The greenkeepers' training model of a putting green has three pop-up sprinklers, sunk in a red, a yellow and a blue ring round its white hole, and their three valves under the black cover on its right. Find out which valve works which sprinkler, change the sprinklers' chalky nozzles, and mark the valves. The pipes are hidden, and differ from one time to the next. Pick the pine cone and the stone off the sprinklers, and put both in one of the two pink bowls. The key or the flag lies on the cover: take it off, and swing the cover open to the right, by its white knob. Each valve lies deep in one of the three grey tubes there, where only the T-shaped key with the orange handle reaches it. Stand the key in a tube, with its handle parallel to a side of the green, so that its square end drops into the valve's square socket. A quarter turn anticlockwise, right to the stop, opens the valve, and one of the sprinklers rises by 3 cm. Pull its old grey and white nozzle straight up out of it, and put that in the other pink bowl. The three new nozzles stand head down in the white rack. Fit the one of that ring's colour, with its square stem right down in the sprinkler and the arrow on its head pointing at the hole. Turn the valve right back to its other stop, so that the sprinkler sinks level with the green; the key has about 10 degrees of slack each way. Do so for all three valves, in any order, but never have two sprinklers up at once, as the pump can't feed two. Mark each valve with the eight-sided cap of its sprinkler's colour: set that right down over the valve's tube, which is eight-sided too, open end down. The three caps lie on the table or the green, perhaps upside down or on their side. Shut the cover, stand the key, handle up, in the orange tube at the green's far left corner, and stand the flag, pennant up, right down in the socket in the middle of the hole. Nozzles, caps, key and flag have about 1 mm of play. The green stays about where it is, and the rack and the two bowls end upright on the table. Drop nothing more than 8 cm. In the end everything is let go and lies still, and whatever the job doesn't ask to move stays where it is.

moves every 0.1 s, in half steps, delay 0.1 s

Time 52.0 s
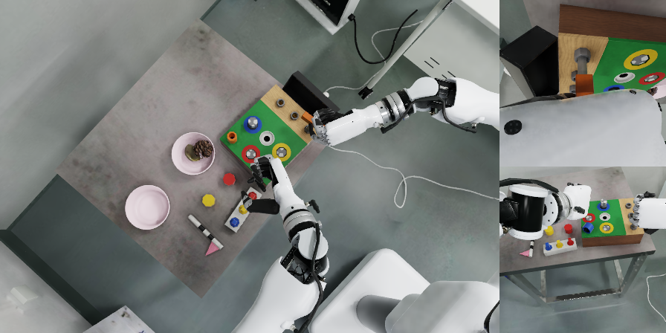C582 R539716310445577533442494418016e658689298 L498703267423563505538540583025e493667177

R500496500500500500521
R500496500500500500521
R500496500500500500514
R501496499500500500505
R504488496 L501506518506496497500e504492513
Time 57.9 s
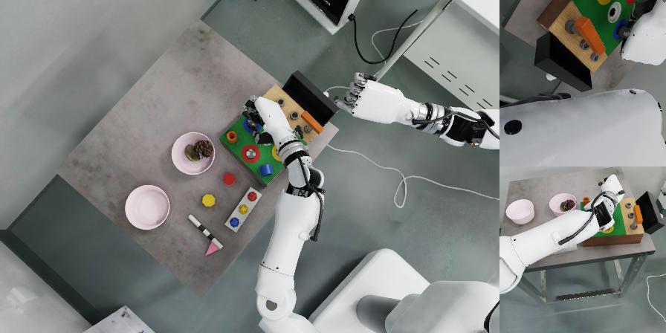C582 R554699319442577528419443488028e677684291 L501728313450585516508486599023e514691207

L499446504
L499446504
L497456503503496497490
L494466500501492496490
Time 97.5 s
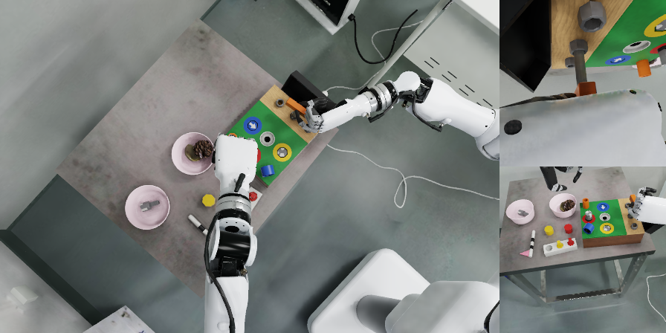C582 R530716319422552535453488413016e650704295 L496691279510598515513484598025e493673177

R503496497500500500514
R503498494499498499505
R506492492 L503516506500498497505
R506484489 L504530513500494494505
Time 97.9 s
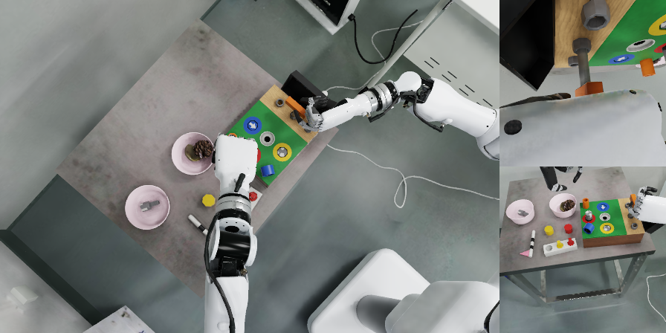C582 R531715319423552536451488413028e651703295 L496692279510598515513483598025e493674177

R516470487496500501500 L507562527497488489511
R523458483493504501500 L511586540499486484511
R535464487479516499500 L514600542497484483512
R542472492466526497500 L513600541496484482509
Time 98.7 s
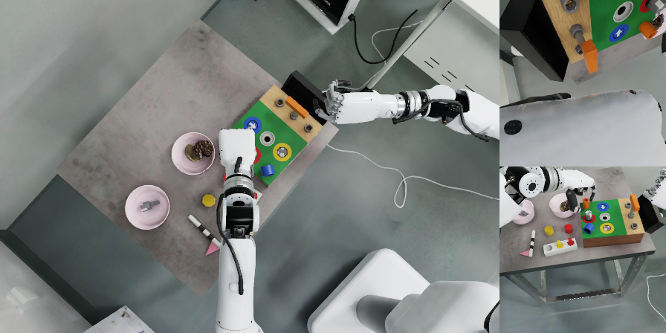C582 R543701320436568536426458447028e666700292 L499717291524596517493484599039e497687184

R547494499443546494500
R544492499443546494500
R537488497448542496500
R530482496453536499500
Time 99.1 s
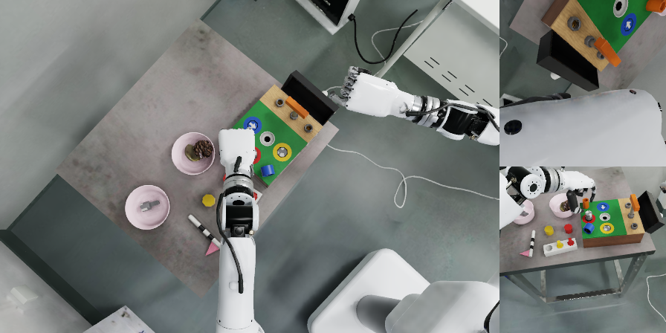C582 R553700323451584524413450499028e670699291 L499718292525595517493484599039e497687185

R517480494467524501500
R508482494480514503500
R501490493490506501500
R497494492e492508500
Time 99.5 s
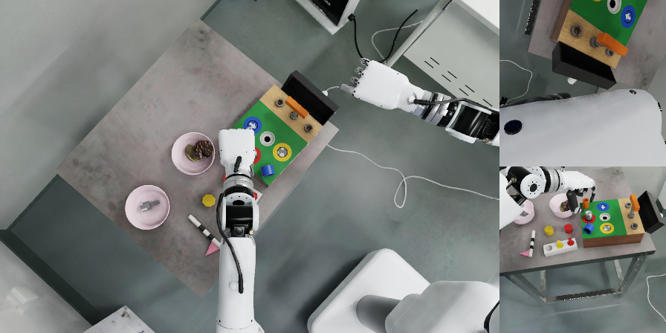C582 R558698324455588514415453525028e667699293 L499718292525595517493484599039e497687185

R497496492
R496502490
R496504493
R497502494
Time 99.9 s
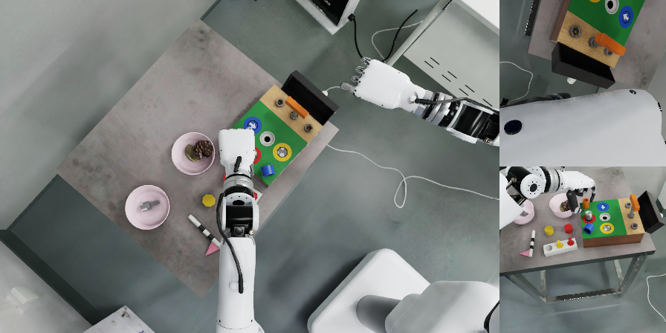C582 R558697323455588513416453526028e666700293 L499718292525595517493484599039e497687185

R497502494
R497502494
R497502494
R497502494
R497502494
R499500496
R499500496
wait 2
L501512501
L503526500
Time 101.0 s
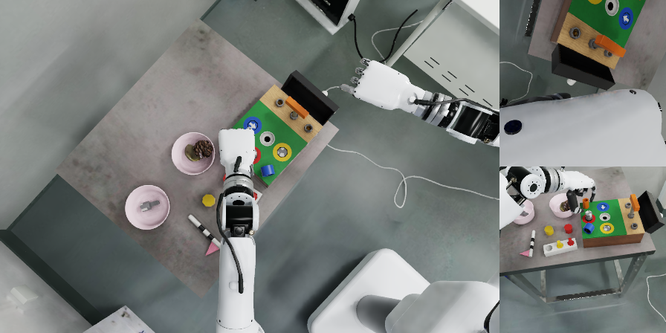C582 R557697323455588513415453525028e666700293 L499718292524595517493484598039e497688185

L507546499
L508556497
L508546497
L506530497
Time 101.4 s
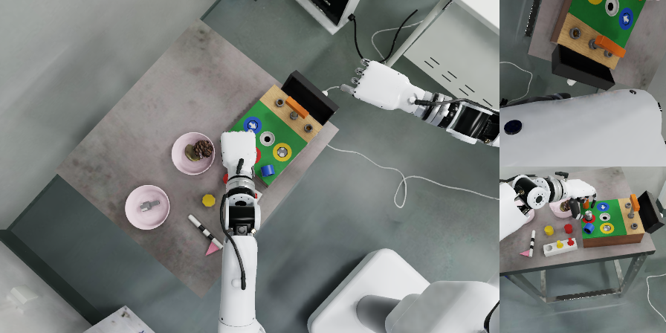C582 R557697323455588513415453525028e666700293 L500726292524595517493484598039e498691184

L503514500499500499460
L503508500499500499460
L501504499500500500480
L501504499500500500480
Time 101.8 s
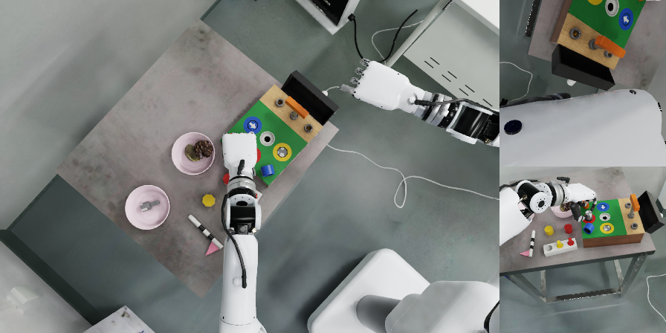C582 R557697323455588513415453525028e666700293 L500728292524595517493484599023e498693184

L501504499500500500480
L501504499
L501504499
L500504500
L500504500
L501504499
L501498499
L500492500
L500472500503500500490
L500454500
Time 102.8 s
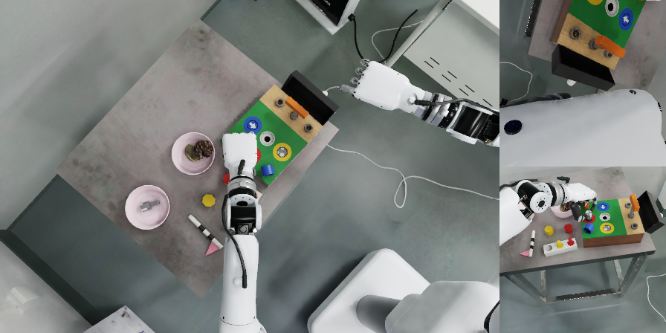C582 R557697323455588513415453525029e666700293 L500727292524596517493484598023e498692184

L500448500
L499450501
L486468494500498500490
L475484489499494501490
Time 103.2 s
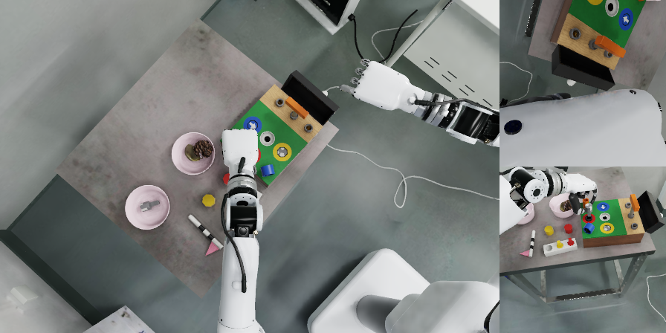C582 R557697323455588513415453525029e666700293 L500719292524595518493483598023e497688184

L443500469493484504490
L419502456492478506490
L394504442490472507490
L383506436487468507490
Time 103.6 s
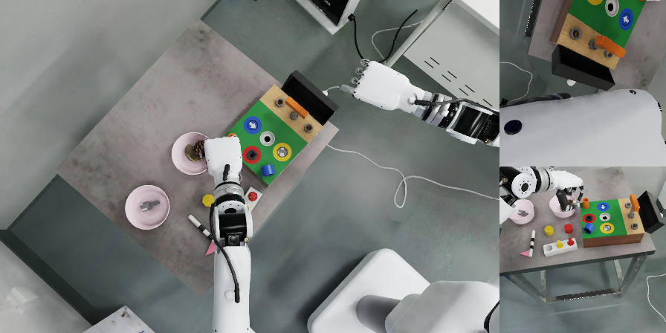C582 R557697323455588513415453525029e666700293 L488718285519597516482487597023e495686180

L376508432486466508490
L377506433486468508490
L378506432486468508490
L380506433486466508490
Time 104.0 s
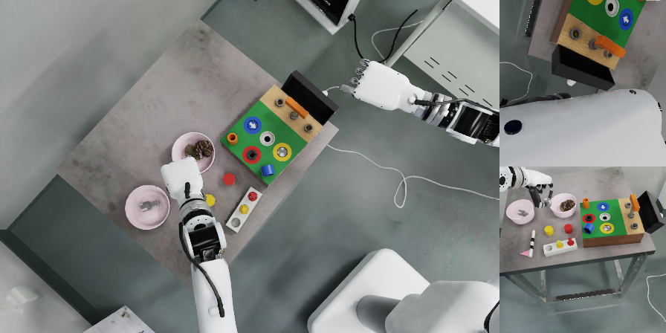C582 R557697323455588513415453525029e666700293 L463720272510599510460495591023e493683175

L381506435487466507490e499492501
L381506435489468508490e501492510
L403512448492474506490
L419512456490478504490
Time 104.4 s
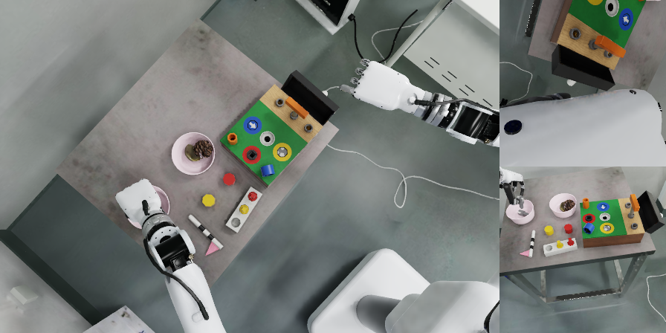C582 R557697323455588513415453525029e666700293 L438722258503600502439500579023e493681175

L451512473494486503490
L475508489499492501490
L490506496
L499502499
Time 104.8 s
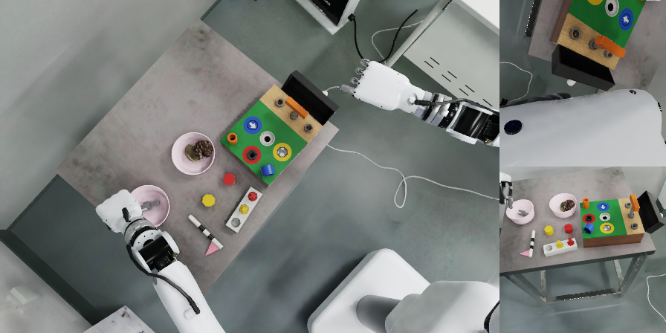C582 R557697323455588513415453525029e666700293 L428724252501600499432501573023e494679178

hold
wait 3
L500516500
L500532500
L501558499
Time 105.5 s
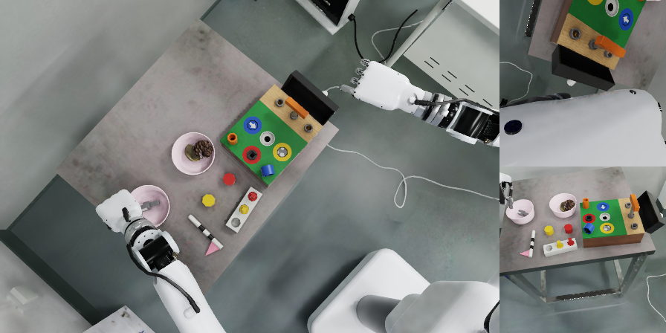C582 R557697323455588513415453525029e666700293 L428725253501600499432501573023e494680178

L501574499
L501562496
L501540496
L499520499497500500522
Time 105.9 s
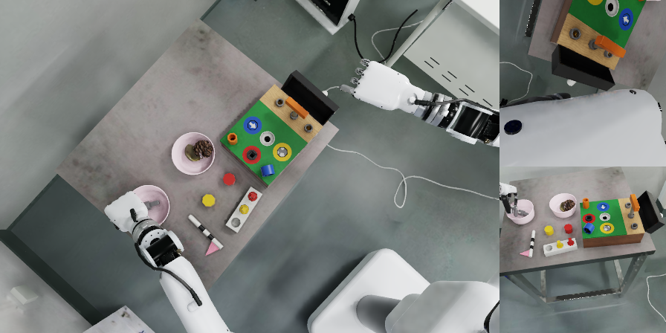C582 R557697323455588513415453525029e666700293 L428737253501600499432501573023e495685178

L501512499497500500522
L501504501500500500515
hold
hold
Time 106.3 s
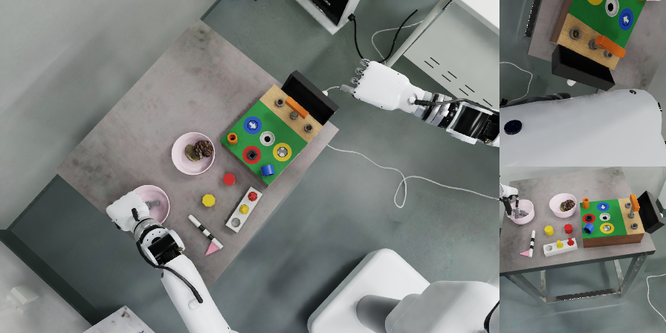C582 R557697323455588513415453525029e666700293 L428738253501600498432502573034e495686179

hold
L500492497
L501482499
L517470503504500496500
L534464506508502492500
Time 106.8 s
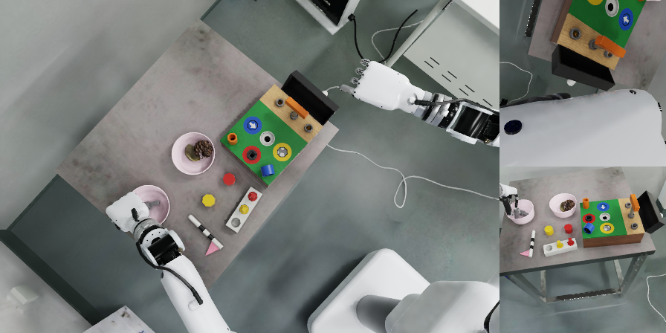C582 R557697323455588513415453525029e666700293 L429737252502600498432502573034e494686178

L564472507516502484500
L589484507520502477500
L610494509523502475500
L622498509526502472500
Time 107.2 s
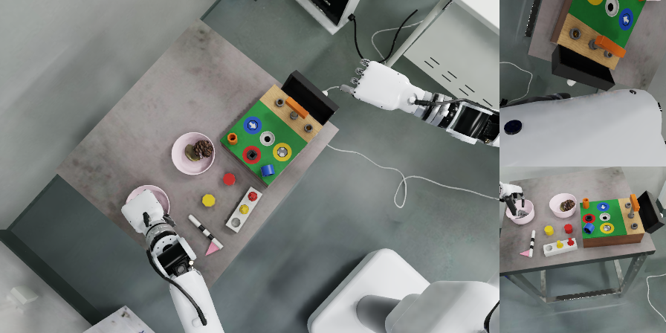C582 R557697323455588513415453525029e666700293 L445731255515598511433502574034e493688169

L627502509526504469496
L626504507526504469500
L626502510526504472500
L627502512526502472500
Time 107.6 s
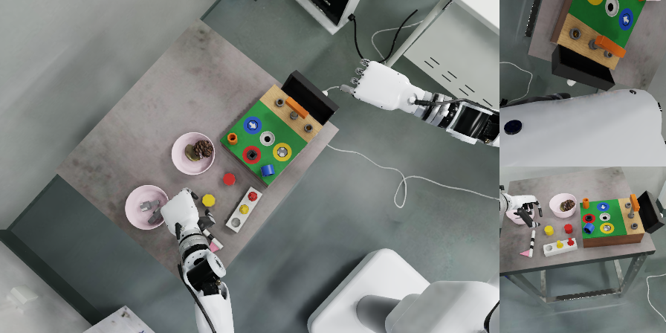C582 R557697323455588513415453525029e666700293 L471730258536589529435501576034e494697159

L617502510523502472500
L609504510521504473500
L578504507516502482500e527554490
L554506503510502487500e523542497
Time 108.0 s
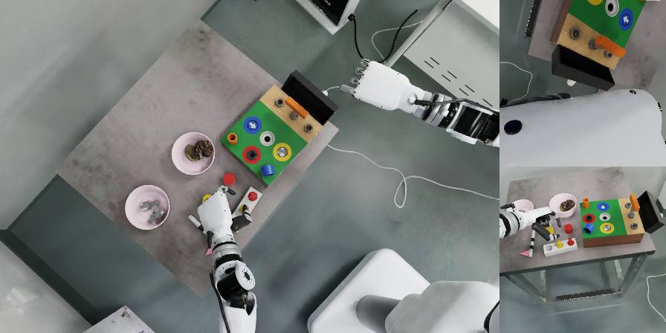C582 R557697323455588513415453525029e666700293 L494730261551575543436500577034e498707154

L527502501504502493500
L508502500
hold
hold
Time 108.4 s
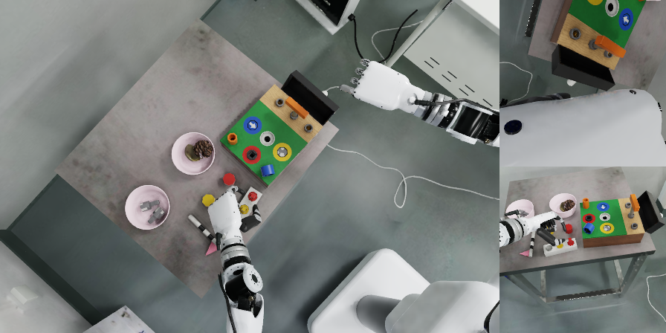C582 R557697323455588513415453525029e666700293 L499730261554571544436501577034e500711154

L504510504500498500500
L507520510
L513540513500498500500
L513552516
L514544511
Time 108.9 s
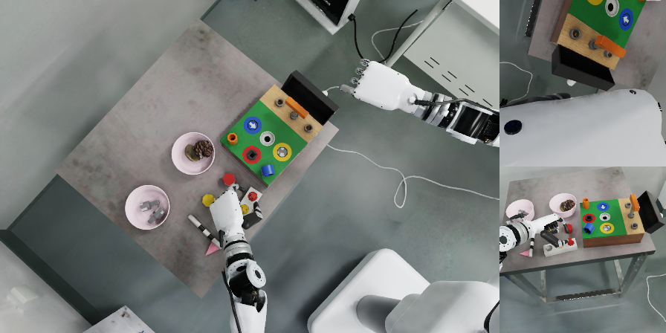C582 R557697323455588513415453525029e666700293 L500735263553571546435500576034e502714154

L510526507
L504512504500500500466
L504508501500500500466
L501504501500500500491
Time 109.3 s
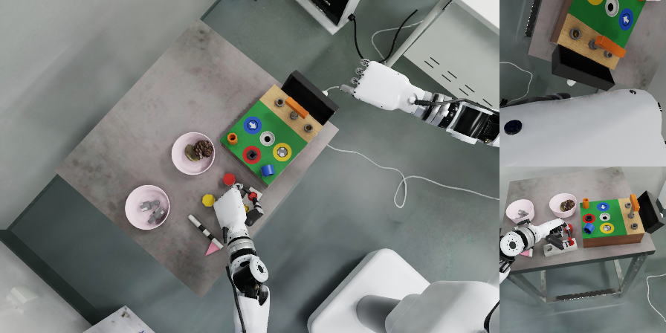C582 R557697323455588513415453525029e666700293 L501740265553571546435500576012e503716155

L503504500499500499491
L503504500499500499491
L503504500
L501504499
L501504499
L501504499
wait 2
L501498499
L500494500500500500491
L500476500
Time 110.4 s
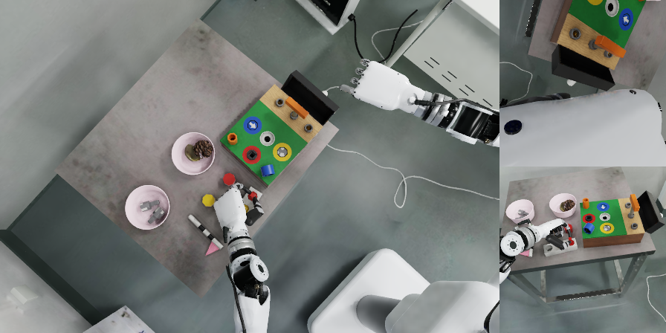C582 R557697323455588513415453525029e666700293 L501740265553571546434501576012e503716156

L500460500503500500491
L497450503
L496452501
L497462503504500496491
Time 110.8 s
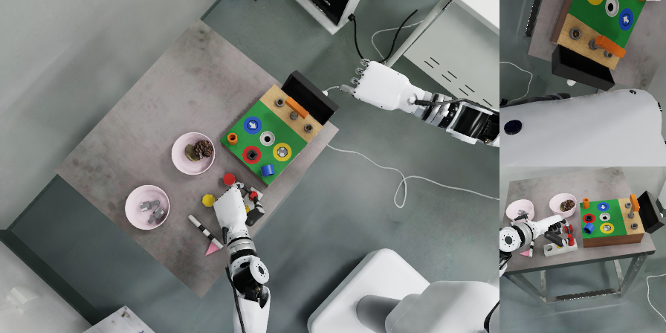C582 R557697323455588513415453525029e666700293 L501734265554571546434501576011e502714156

L496472504506500492491
L493472507507502473491
L496468510511504458491
L489460514516502442491e520526523
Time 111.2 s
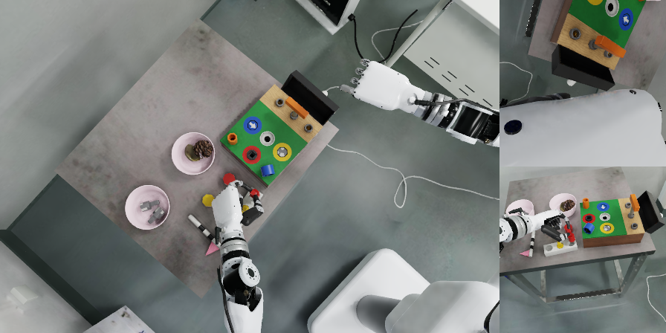C582 R557697323455588513415453525029e666700293 L501728266565560548436508577011e502714158

L490456516517504432491e521526533
L490454518519504428491
L490454518519504428491
L489452520519504428491
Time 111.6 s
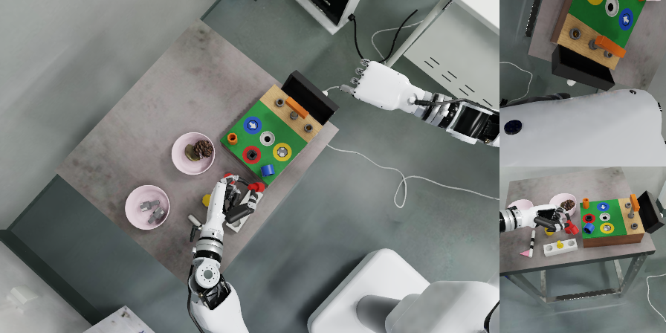C582 R557697323455588513415453525029e666700293 L501719269586515549448528581011e505718164

L490450521519504428491
L491450520519504428491
L493452518519504428491
L493452518517504426491
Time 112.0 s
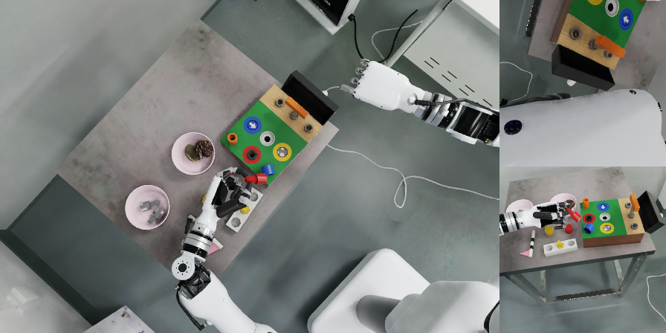C582 R557697323455588513415453525029e666700293 L500709272581462545470540587011e510720174

L494452520517506426491
L494456517517504435491
L496462516516504442491
L496476513510502459491
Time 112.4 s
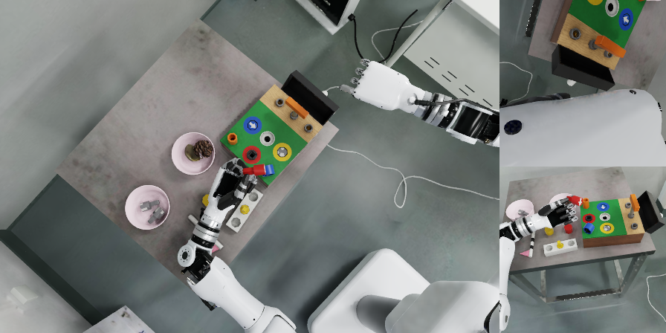C582 R557697323455588513415453525029e666700293 L499699276552422535494538592011e516722182

L497484508504502473491
L497490503504500487491
hold
hold
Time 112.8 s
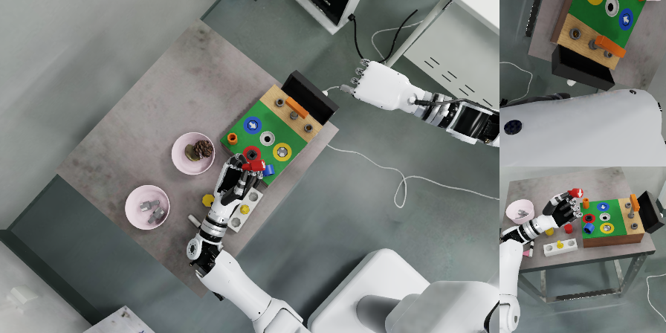C582 R557697323455588513415453525029e666700293 L499697277539413531502535594011e519724185

hold
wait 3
R490498493492500506500 L497500497496492504491
R480494486482498510500 L496500496494484508491
R462488473463498520506 L494502492490470518491
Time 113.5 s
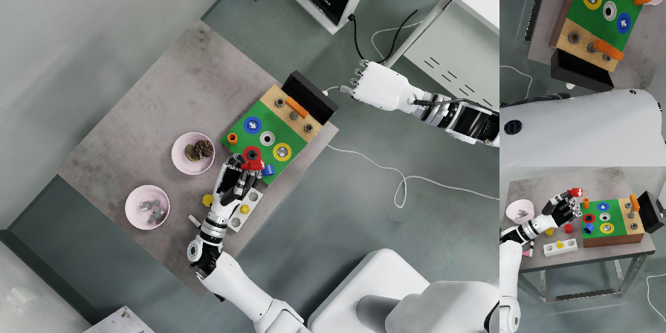C582 R556697321453588509416452527029e664701293 L498696277539415534496536593011e521726184

R448482462449498528506 L492504492486458525491
R432486449438494534507 L492504486486454525491e543548452
R425490445431494538506 L493504487486452525491e540542452
R422500442428494538507 L499508490487466521491
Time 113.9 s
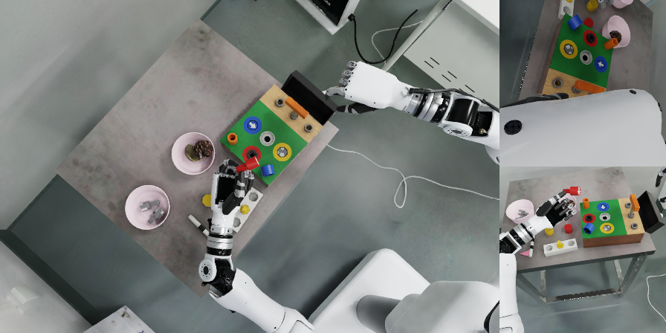C582 R545693313435572476426449544033e655709291 L495697276539426555462541583011e529734178

R421506440428494538506 L503504492493480513491
R421512438426494537507 L503502497496490507491
R422516436426492537506 Le484500476
R422520436426492539506 Le476496473
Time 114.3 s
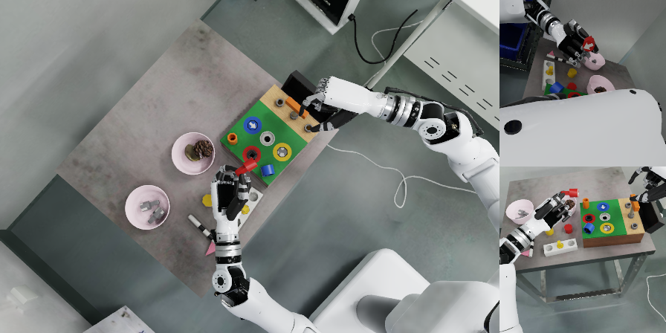C582 R530693302422531446438459566038e640724282 L494697275537432563447541575011e533738173

R422526436425494538505 L499506499
R422530433428492535505
R424530435432492534500
R432518443448494527500 Le484496484
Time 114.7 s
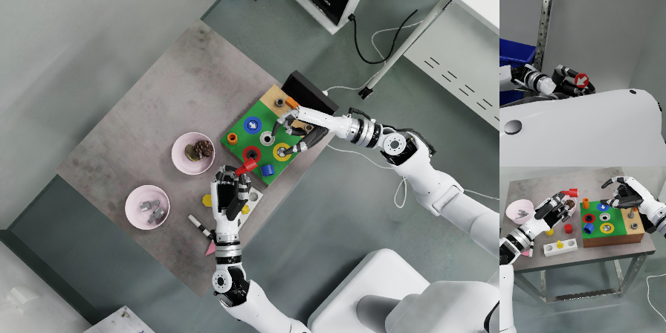C582 R515697291423480440443479580041e625738263 L494697275537432564447541574011e530738170

R441508449462496518500 Le482494482
R453492462479498510500 L500506500
R462486467492498503500e486492506
R475484480e501490527
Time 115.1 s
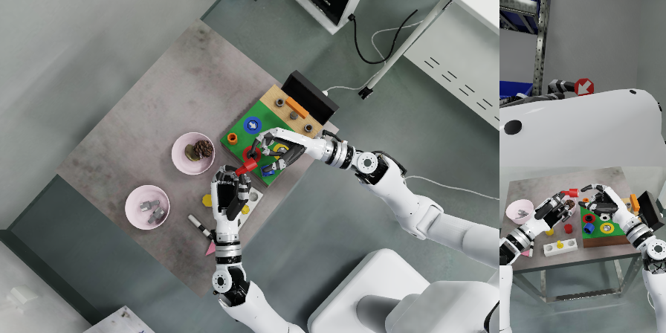C582 R504698281428458445442492581041e616741250 L494697275537432564447541574011e528737168

R489490500
R494496503503502500460 Le489496489
R494498500500500500460 Le487496487
R497500500500500500480e510496518
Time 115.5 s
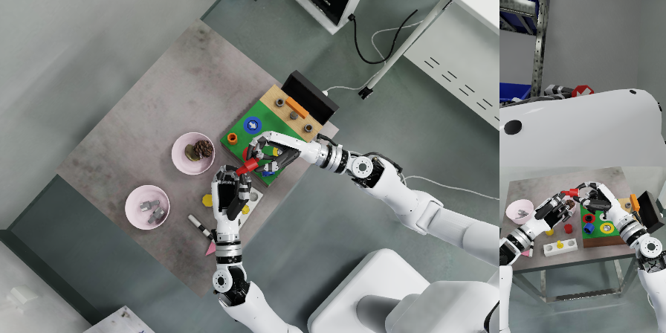C582 R501697279428458445443492582023e616740253 L495697275537432564447541574011e527737167

R497500500500500500480e511496520
R501500501503500500480
hold
hold
